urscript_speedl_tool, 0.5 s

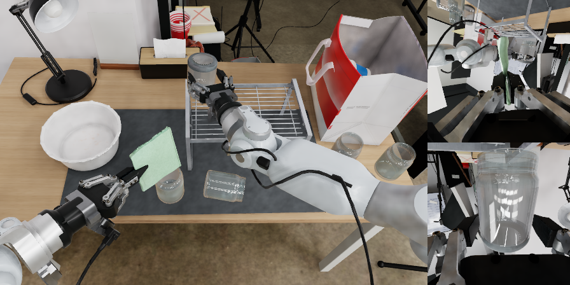R -6 591 659, -38 11 92, -92 -10 -37, 75. L -114 539 323, 64 18 75, -76 25 60, 6. Camera 857, 3 81 58, 100 -4 0

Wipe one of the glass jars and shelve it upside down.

speedl(in_tool([0.035, -0.010, 0.031, 0.06, 0.02, -0.12]), a=5) # right
rq_move(168) # right
speedl(in_tool([0.001, -0.002, 0.001, 0.00, 0.01, 0.92]), a=5) # left
rq_move(255) # left
